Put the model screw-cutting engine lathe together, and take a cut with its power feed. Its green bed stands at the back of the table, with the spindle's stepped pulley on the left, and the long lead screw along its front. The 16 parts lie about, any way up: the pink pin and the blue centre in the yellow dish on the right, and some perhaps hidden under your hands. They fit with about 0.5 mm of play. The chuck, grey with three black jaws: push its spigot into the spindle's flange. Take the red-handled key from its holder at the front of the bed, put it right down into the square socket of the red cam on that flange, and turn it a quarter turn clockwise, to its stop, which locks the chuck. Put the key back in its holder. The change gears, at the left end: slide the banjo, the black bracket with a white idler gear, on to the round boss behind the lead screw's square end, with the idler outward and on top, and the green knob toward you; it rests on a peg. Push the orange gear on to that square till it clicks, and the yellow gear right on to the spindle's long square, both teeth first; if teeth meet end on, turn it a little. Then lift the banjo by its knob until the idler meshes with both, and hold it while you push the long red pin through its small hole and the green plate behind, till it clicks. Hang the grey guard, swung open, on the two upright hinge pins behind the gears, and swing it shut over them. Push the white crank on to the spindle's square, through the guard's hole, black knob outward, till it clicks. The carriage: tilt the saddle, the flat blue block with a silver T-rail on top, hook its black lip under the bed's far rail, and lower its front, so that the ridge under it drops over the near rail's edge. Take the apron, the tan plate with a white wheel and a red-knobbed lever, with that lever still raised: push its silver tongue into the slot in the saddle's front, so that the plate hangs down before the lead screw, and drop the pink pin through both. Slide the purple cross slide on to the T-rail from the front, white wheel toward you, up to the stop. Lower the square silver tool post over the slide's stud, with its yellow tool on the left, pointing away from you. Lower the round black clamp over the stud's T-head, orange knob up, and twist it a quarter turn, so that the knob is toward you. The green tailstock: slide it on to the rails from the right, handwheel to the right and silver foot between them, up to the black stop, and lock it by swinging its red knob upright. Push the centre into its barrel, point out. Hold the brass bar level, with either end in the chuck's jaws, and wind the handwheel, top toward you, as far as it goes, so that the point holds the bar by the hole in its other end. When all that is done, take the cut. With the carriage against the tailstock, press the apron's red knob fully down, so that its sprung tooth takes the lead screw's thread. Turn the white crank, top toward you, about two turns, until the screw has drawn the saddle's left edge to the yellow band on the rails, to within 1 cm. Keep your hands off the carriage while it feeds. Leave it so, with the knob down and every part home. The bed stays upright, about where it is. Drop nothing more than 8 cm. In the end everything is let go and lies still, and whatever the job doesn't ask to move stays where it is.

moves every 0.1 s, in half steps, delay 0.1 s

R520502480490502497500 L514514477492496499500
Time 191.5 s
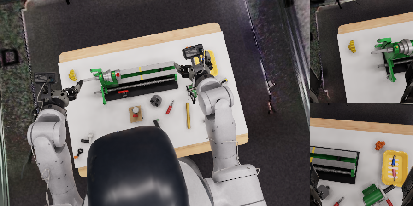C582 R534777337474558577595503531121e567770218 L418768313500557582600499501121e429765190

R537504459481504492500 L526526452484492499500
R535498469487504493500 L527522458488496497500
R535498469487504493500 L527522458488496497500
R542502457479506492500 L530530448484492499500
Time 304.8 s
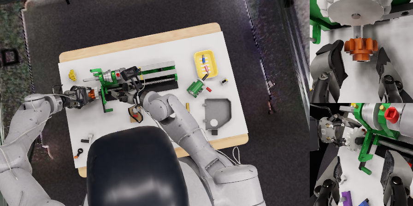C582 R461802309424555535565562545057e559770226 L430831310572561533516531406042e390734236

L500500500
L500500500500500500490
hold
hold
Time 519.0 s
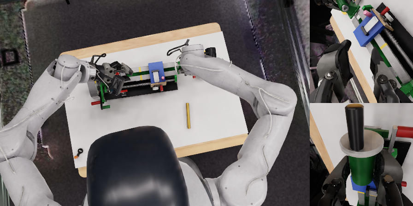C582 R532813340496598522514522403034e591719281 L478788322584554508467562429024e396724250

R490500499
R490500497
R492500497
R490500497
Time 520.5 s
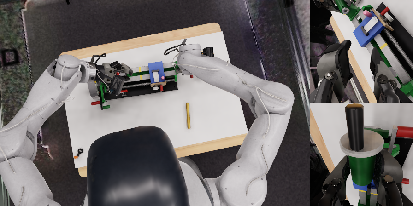C582 R529813340497598521513522403034e589719281 L478788322584554508467562429024e396724250

R486500495
R480500494
R480500494
R476502494
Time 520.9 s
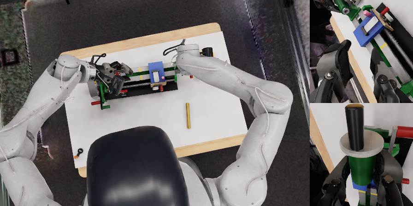C582 R529813340498598522513522403034e589720282 L478788322584554508467562429024e396724250

R470502494
R500500500500500500490
R500500500
hold
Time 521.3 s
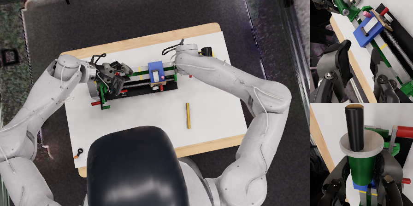C582 R528813340499598522513522403034e588720282 L478788322584554508467562429024e396724250

hold
R498500496
R499502492500498504490
R493502491
R487502493
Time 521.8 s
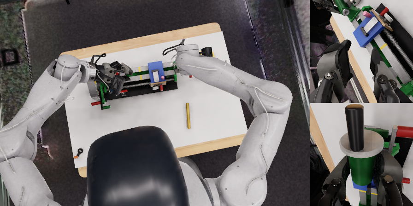C582 R528813340498597522513522403034e588720282 L478788322584554508467562429024e396724250

R487500493
R485500493
R483502493
R483502493
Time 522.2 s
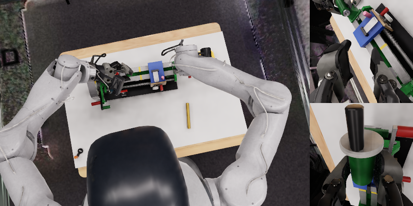C582 R526813340498597522513523403034e588720282 L478788322584554508467562429024e396724250

R485502493
R485502493
R485502493
R485502493
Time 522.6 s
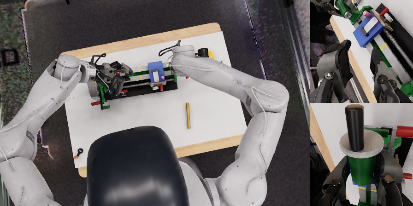C582 R524813339497597522513523404034e586720283 L478788322584554508467562429024e396724250

R483502493
R484502495
R486502495
R486502495
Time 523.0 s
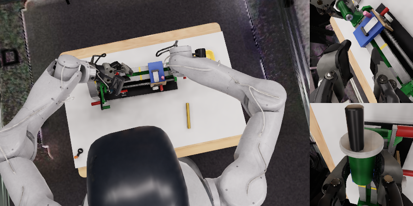C582 R521813339497597522513523403034e585721284 L478788322584554508467562429024e396724250

R486502495
R485502493
R481502492
R481502492
